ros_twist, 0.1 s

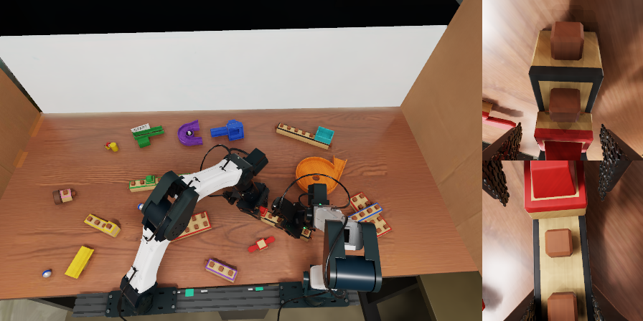R 230 -180 23, 29 54 -79, 88 -47 1, 32. L 263 -117 52, -22 -40 -89, 88 -48 0, 55. Camera -150 -30 964, 56 -2 -83, -4 -100 0

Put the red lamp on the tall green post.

right_twist: {linear: {x: 0.000, y: 0.000, z: 0.000}, angular: {x: 0.00, y: 0.00, z: 0.00}}
right_gripper: {position: 0.000}
left_twist: {linear: {x: 0.000, y: 0.000, z: 0.000}, angular: {x: 0.00, y: 0.00, z: 0.00}}
left_gripper: {position: 0.054}
